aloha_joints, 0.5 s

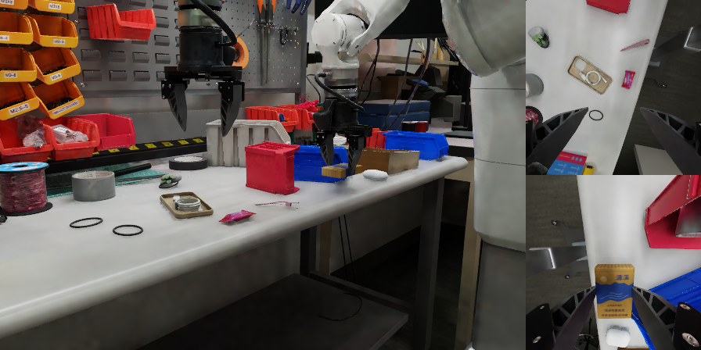R joints 57 -95 -59 -103 106 35 37, 348 -39 53, -2 -5 -100, 99 -11 -1, 49. L joints -65 -50 71 -89 -50 20 -76, 420 320 166, 0 0 -100, -99 -13 0, 82. Camera -127 840 239, 61 -76 -20, -78 -63 0
[-1.135, -0.867, 1.244, -1.547, -0.869, 0.353, -1.330, 0.99, 0.997, -1.657, -1.035, -1.803, 1.851, 0.611, 0.651, 0.59]

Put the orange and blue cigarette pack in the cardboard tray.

[-1.135, -0.867, 1.244, -1.547, -0.869, 0.353, -1.330, 0.99, 1.101, -1.629, -1.018, -1.779, 1.796, 0.642, 0.794, 0.44]
